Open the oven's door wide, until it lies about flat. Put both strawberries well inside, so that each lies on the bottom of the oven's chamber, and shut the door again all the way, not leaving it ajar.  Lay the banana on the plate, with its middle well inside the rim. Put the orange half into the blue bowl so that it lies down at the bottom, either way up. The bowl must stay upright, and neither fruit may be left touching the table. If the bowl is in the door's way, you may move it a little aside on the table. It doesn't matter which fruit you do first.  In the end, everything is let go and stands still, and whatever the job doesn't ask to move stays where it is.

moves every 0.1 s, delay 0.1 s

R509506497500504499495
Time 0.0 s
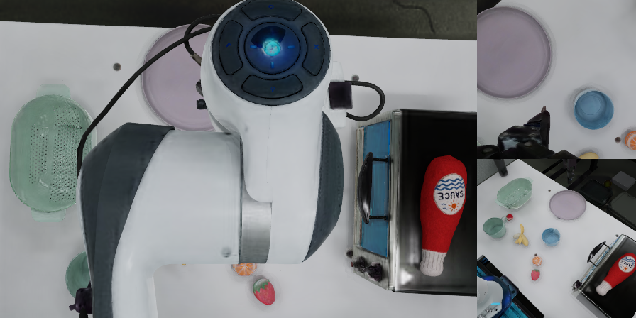C586 R511666271504600500575497434084e508582150

R518512495501507499495
R535522490502512497485
R543527487503517496489
R549532485503519496478
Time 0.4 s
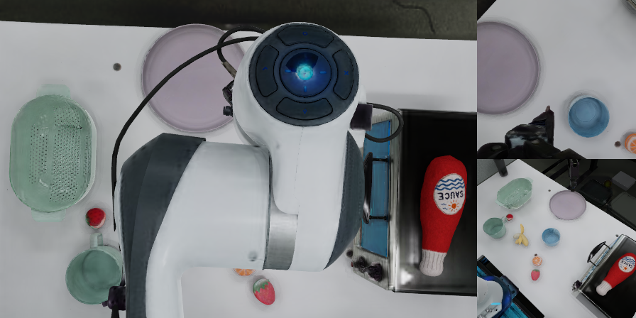C586 R523674267508600501562495422068e509581147

R550534485503520496487
R553534485503520496475
R552533485503520495484
R551533485503520495474
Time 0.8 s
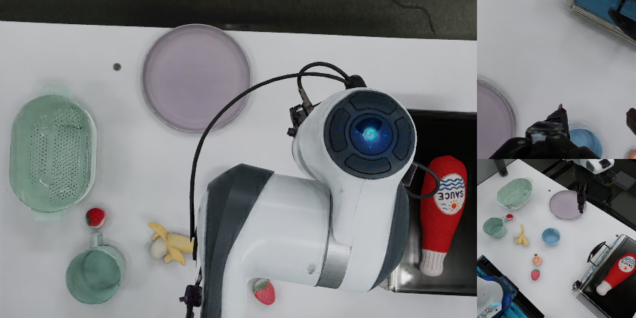C586 R545688261514599501535496406048e511581145

R551533485502520495481
R549533487502519496478
R548531488503518496487
R538524490503514497482
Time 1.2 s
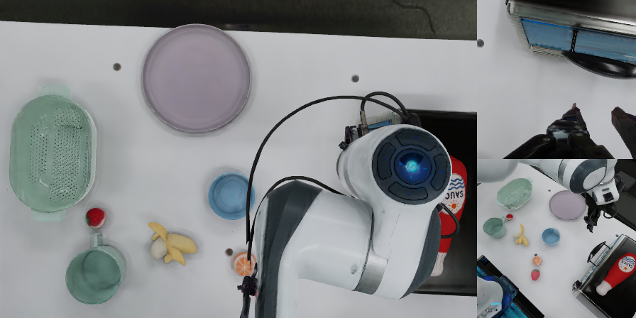C586 R564700255519598499510497401025e514581147

R530519491502511497490
R517511496501507498492
R512507498500504498500
R505503499
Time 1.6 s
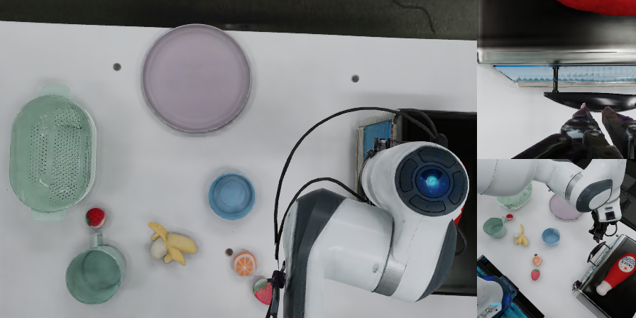C586 R575708252522598499495500400009e516582150

R503500500
hold
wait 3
R508510501500500502500
R516521501500500503500
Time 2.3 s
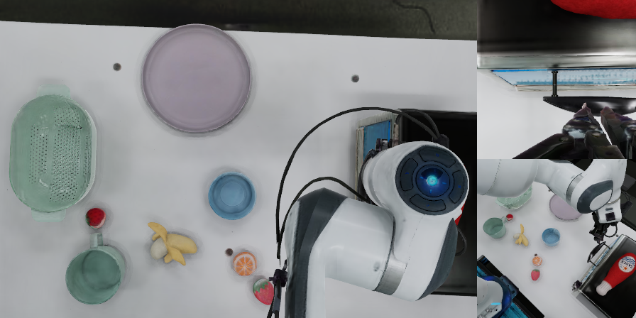C586 R576708252522597498494499400009e517583152

R521530501501500504500
R518529502501499504500
R509524502501499503500
R507523502
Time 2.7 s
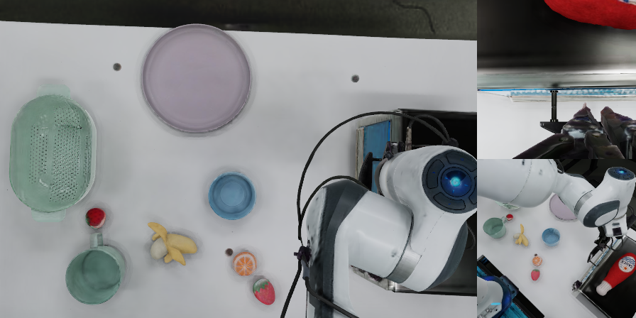C586 R584720252517598499495500400009e521586159

R503522501
R501521500
R492510500500500495500
R481502501500500491500
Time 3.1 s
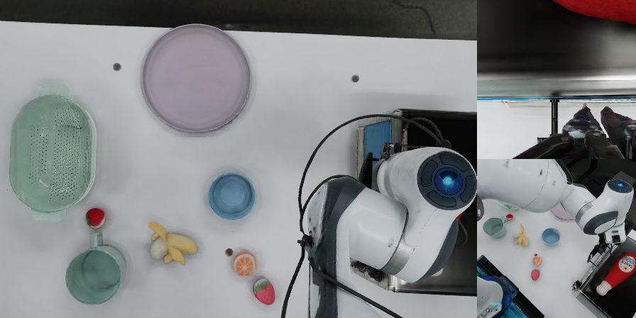C586 R584729252519598499495500400009e521588163

R468502502499500485500
R464507500499500483500
R468515500499500481500
R470519500500500482500
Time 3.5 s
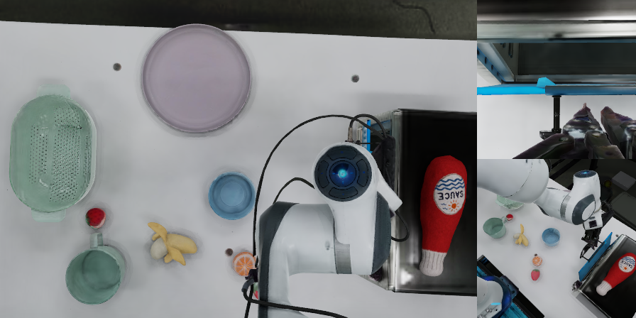C586 R569731253541591497496499400009e514588165

R475522501500501482500
R477524502500501482500
R480527502499500481500
R484529503499500481500
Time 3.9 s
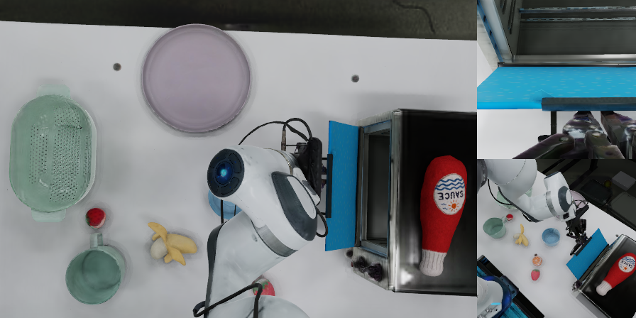C586 R558742253563578497495499400009e504594174

R490527502500501484500
R494524503500501487500
R498520502499500488500
R499521502499500488500
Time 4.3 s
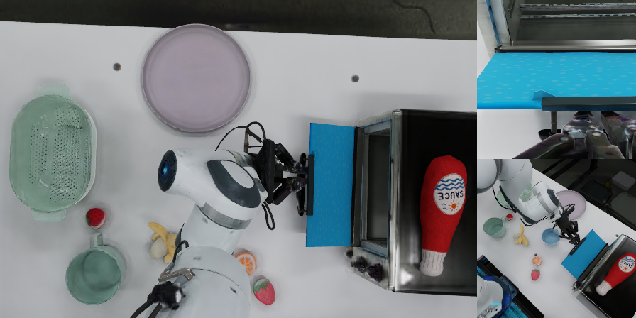C586 R554753253577563496495499400009e493606186

R498519501500500490500
R500516502500500491500
R502505501500500495500e487513505
Re492505501
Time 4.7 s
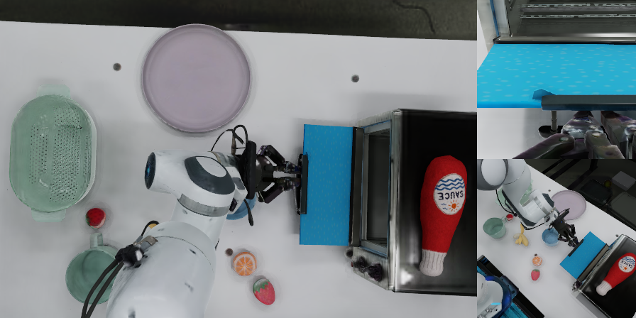C586 R553760254585553496495499400009e486615192

R500498499
R501498499
hold
hold
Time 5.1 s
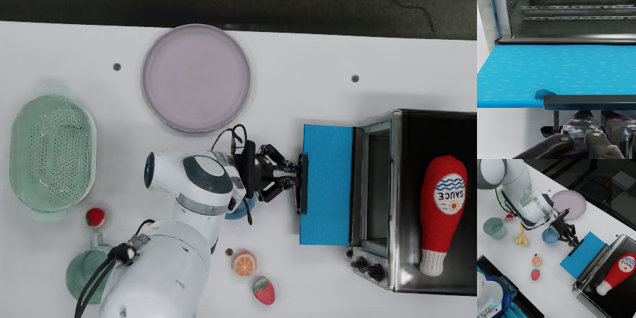C586 R554760254585553496495500400009e484616192

hold
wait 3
R490493500
R480487501
R470480499
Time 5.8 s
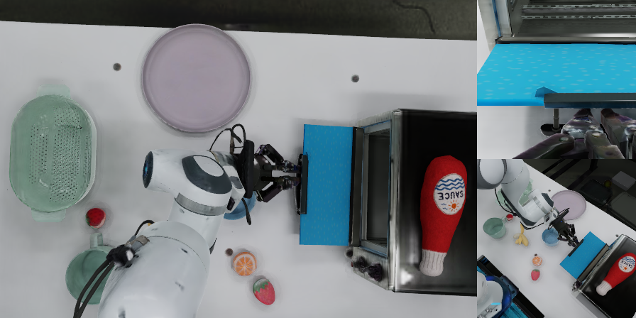C586 R550758254584554496495500400009e484614191

R470480497
R477486490496495504505
R484490484492489508505e504472477
R492493473488483512511e517462469
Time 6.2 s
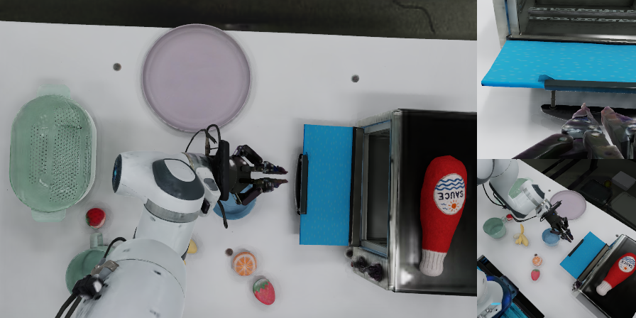C586 R539751251582558498503493400014e484606183

R494495468486479514508
R495497464485478516514
R497497464485477516508
R497496465485477516514
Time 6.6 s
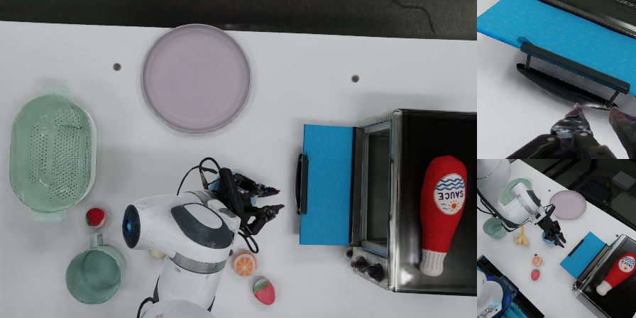C586 R536750238569572507533477408027e493593171

R495497464485478516508
R495497465485478515515
R495497464484478515508
R493497462484478516515
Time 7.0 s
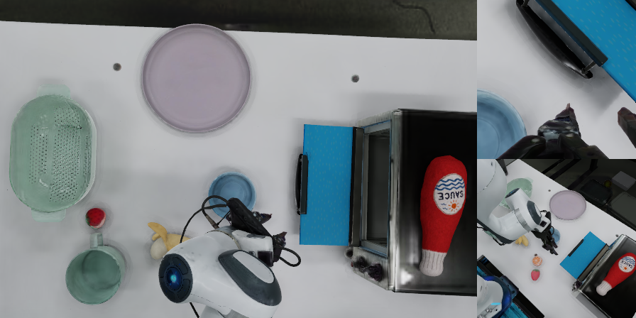C586 R534749221546589507570470435047e507583153

R494496463483477516508
R494496461483476517515
R492497459482475518508e514495466
R491497457481473519515e514496470
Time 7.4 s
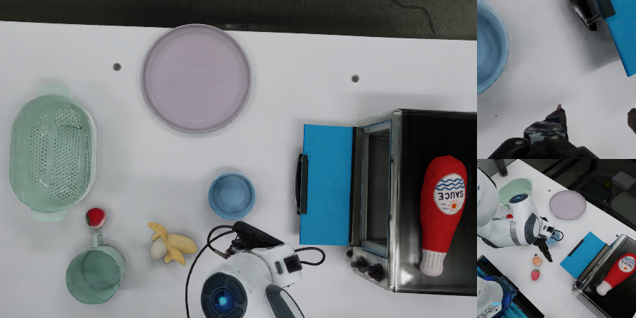C586 R532748208527596498590474464064e513580142

R491497454480472521508e514498475
R490500455479471522514e509500490
R490504458479470522507e503501508
R492514464485478517507
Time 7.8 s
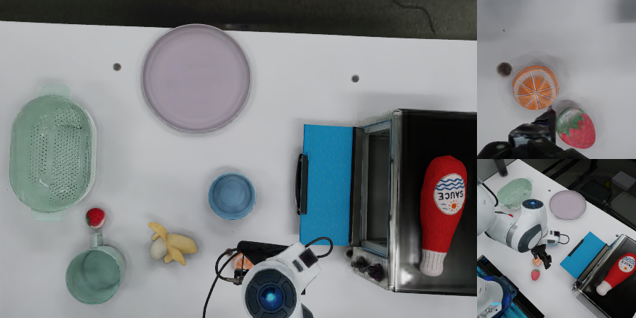C586 R529748194509598481600491500080e516580138

R495523470491488510500
R500524483497497503500
R500518495
R500507500
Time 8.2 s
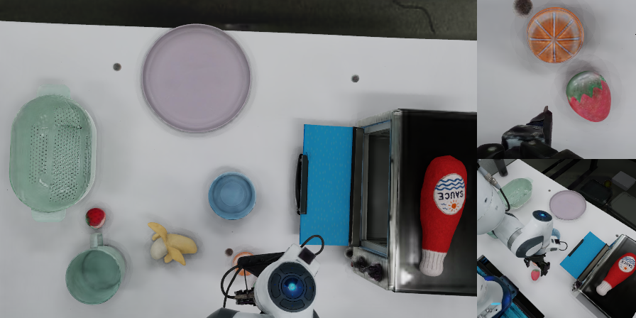C586 R528756185502596474599500511080e513581146

R501502501
hold
hold
hold
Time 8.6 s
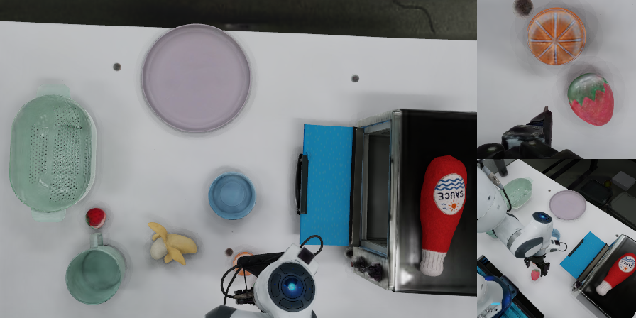C586 R528756185502597474599500511080e511582150

hold
R501508499500494499500
R502517498500487499500
R502524496500491499500
R501525495
R501517497
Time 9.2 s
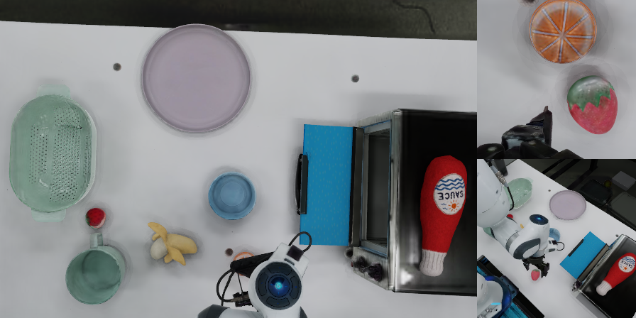C586 R528764183506596474598500522080e508585158

R501512499
R500505500501500501460
R500503500501500501460
R501501500501500500460
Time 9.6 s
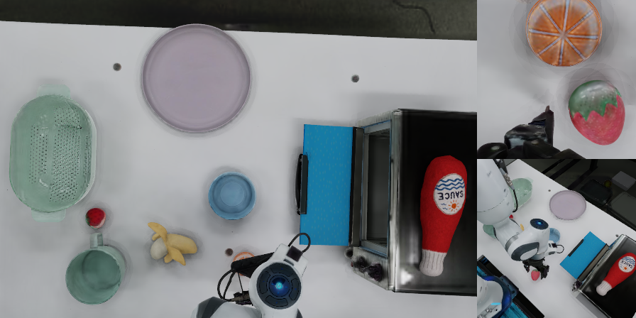C586 R529767182505596474598500522068e506587164

R500501500500500500460
R500501500500500500460
R501501500500500500460
R501501500500500500460
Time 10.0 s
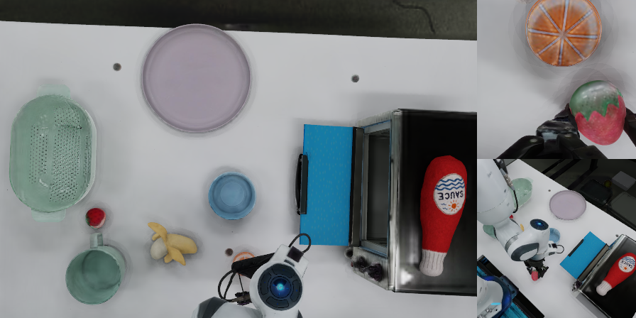C586 R529767182505597474598500522041e506587164

R501501501500500500460
R500500501500500500460
hold
hold
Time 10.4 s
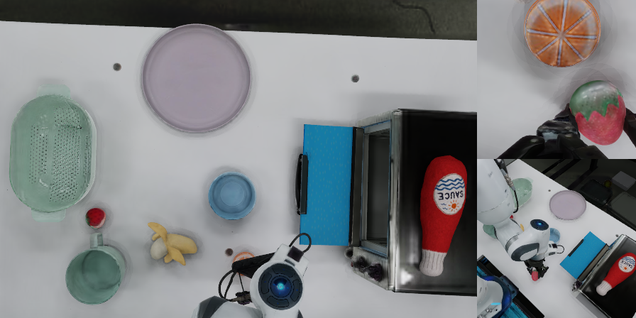C586 R529767183505597474598500522041e507586161

hold
R500487500
R500474501
R503458504503505498490
R509454506506510495490
R517463512509515491490
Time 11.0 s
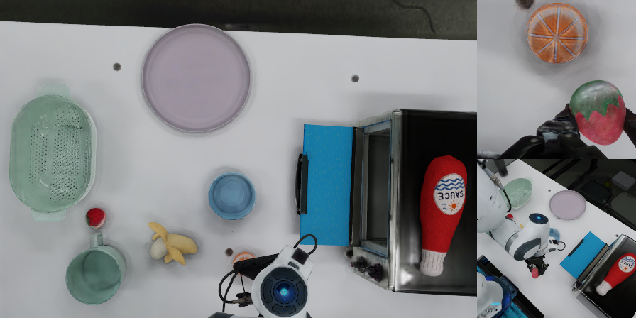C586 R530754186507597479599496514041e514581145

R521475518511518489490
R527484526513521487490
R530485531515523486490
R535485535516523486490
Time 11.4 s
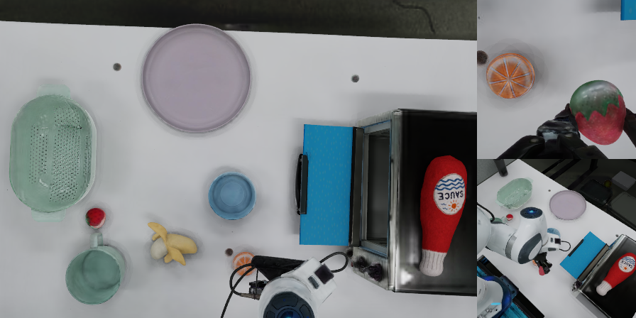C586 R541744196519598493596480480041e520580129

R536488535515523486490
R530494531515524486490
R525497526515523486490
R523498524516524486490
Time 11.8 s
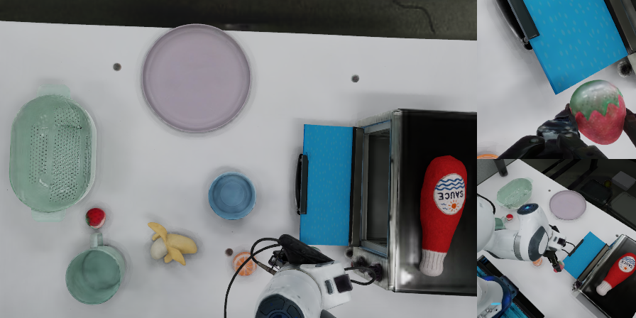C586 R553741209537593504578471445041e517580134

R527497526516525485490
R529498530516526484490
R528499531517526484490
R529500532517525484490
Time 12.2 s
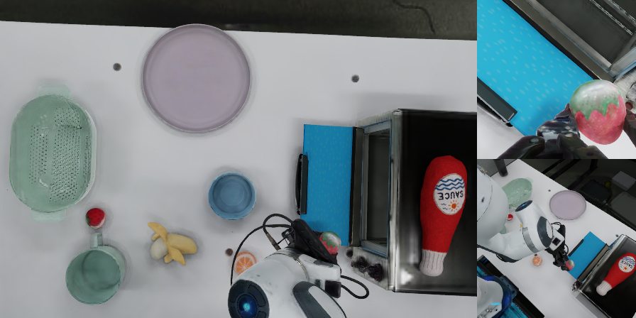C586 R564740219557582507546475415041e514582148

R530501532516524485490
R529503531515524486490
R530503531515524487490
R531505524512519489490
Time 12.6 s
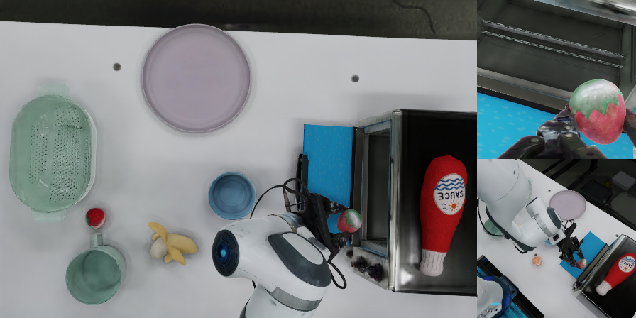C586 R575740230572569501513489401041e510588164

R532507518510515491490
R536510507505508495490
R539512504
R539515501
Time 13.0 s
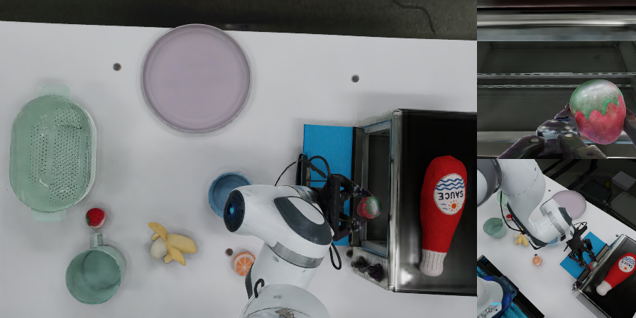C586 R590745236579561495494499400041e509597179

R538516500
R527518501
R520519501
R513516501
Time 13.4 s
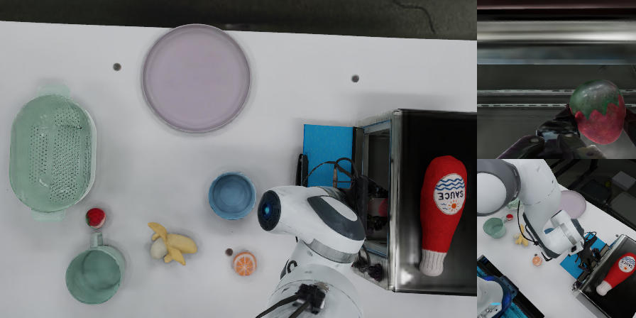C586 R602752236579561495494499400041e513604186

R510513501
R506507501501500500522
R503502501501500500522
R502499501500499500522
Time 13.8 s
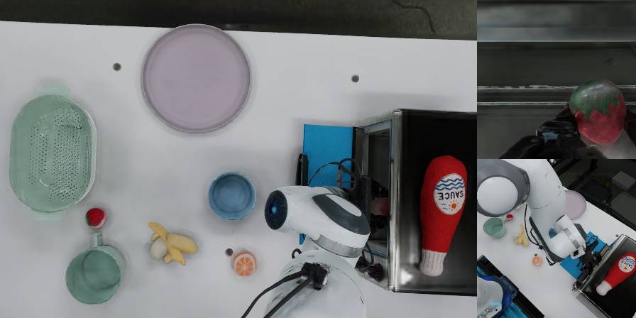C586 R605756236579562495494499400048e514607189

R501499501500499500515
R501499500500500500506
hold
hold
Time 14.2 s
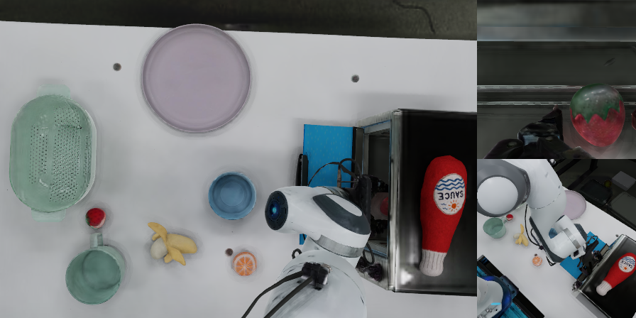C586 R605756236579562495495499400062e513606188

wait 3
R493490500
R485480500
R475472501
R472474500
R461480503
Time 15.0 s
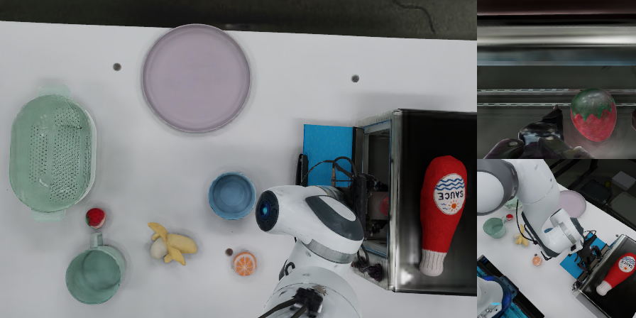C586 R597747237579562496495500400062e510600182

R452483505
R442486505498497500500
R441489503497494501500
R441495498493485504500
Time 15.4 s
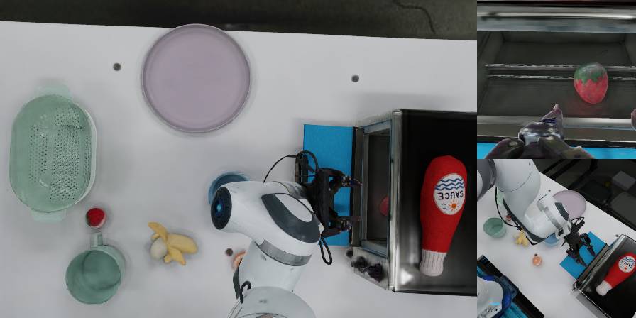C586 R574741239578562499500498400062e505593174

R441498496489478505500
R440501494488475506500
R440501495489475506500
R440502496489476506505
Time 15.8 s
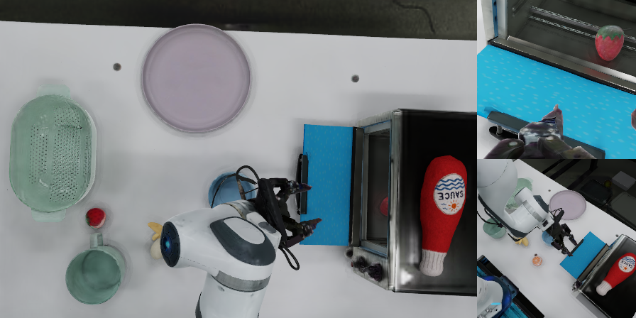C586 R548741238571569514536482408062e502587164

R440502495488476506505
R440502496488475506505
R440502495488476506500
R440502493488476506500
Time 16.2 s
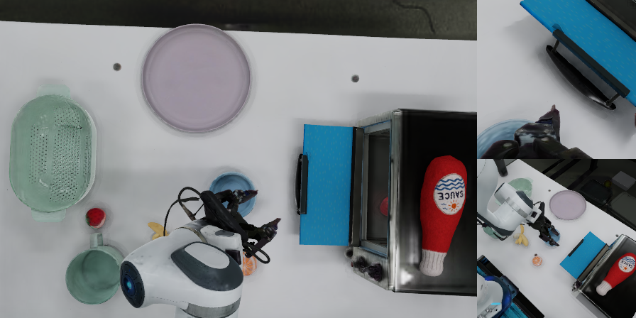C586 R523742237557578525568472432068e501584155

R439503494488476506500
R439503495488476506500
R440503495488476506500
R439502495488476506505
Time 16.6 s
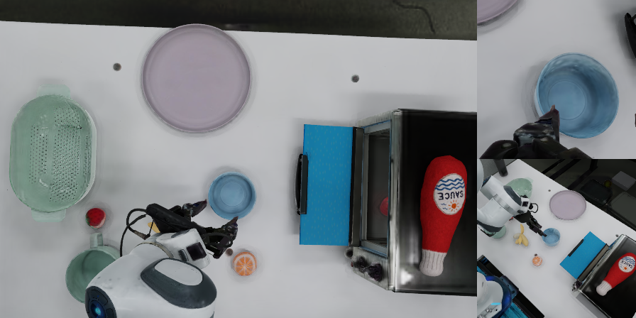C586 R500743235542586528588469463068e500583151

R438502495488476506505
R439503495487476506505
R439503496487476506500
R438504495487475506500
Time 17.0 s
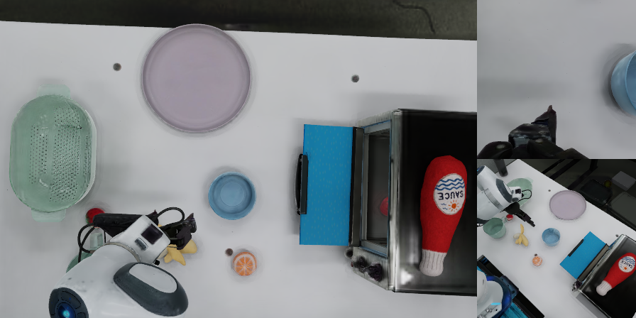C586 R471744232522595524597475508074e496583152

R437504495487475506500
R437504495487476506500
R438503496487476506500
R442507495487476506500
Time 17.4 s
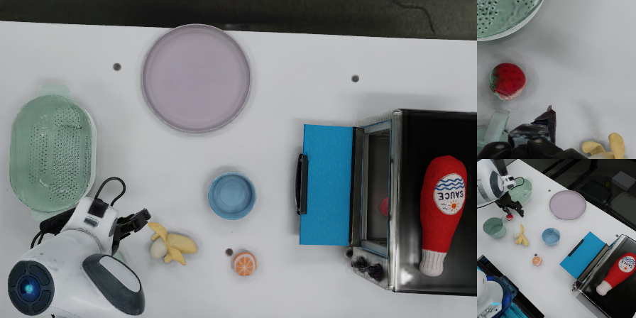C586 R444745230508599512588488546074e490586157

R447511495487476506500
R463521498491485504505e492519534
R475528500495493502505e492520532
R491526501
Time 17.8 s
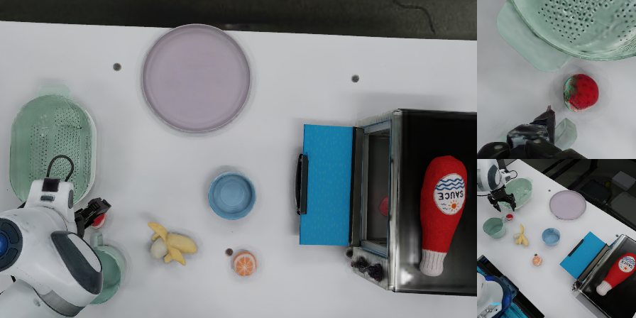C586 R429752228500600499574500567080e485592167

R494519500
R498506501
R500502501
hold
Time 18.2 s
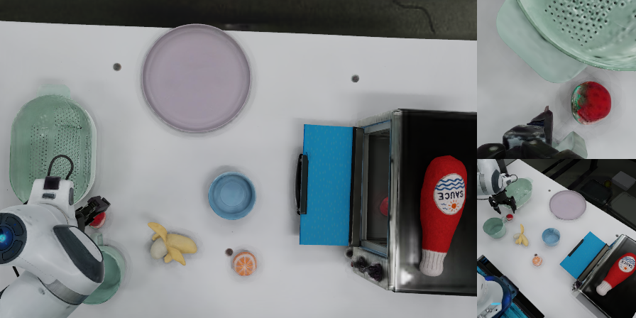C586 R427757228500600499574500567079e483596172

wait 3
R500510501
R500518501
R500524501
R499523501
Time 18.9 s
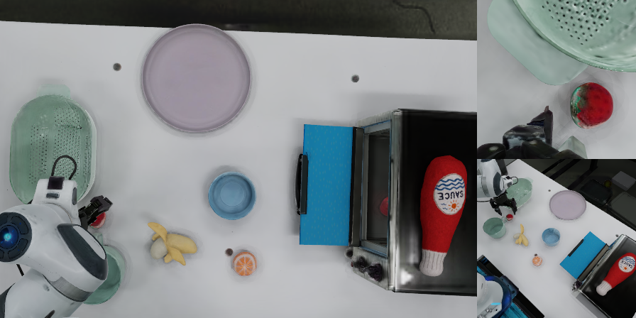C586 R427763228500600499574500567079e482598174

R499516501
R499511501
R500504502501501500460
R500502502501501500460
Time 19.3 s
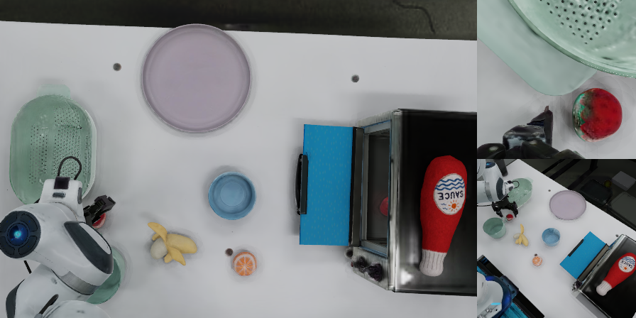C586 R427768228500600500574500567077e480602177

R500501500500500500460
R500500499500500500460
R500500500500500500460
R500499500500500500460
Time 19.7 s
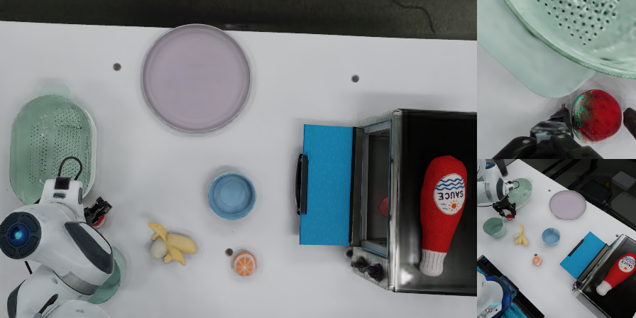C586 R427768228500600500574500567041e480602177

R500500500500500500460
R500500500500500500463
R500500500500500500463
R505487503500500500463
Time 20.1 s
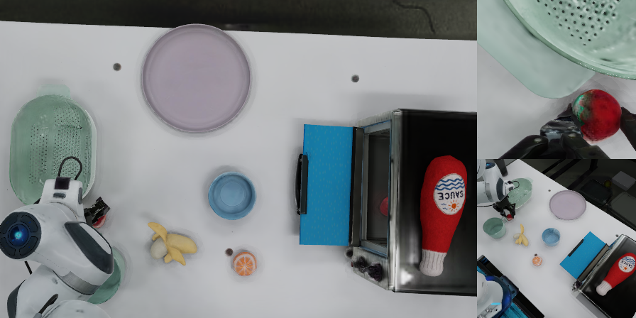C586 R427768228500600500574500567037e480601177

R510475505
R523462512502504499490
R531460516503509498490
R542471522507516496490
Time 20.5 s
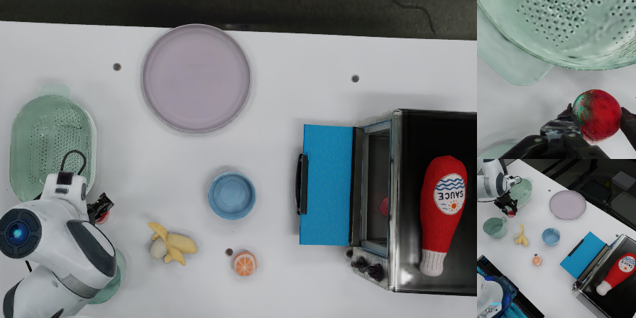C586 R433757233501600502577497563037e485596172

R548481525509521495490
R554490525511522494490
R556490524512522495490
R560489522512521495490
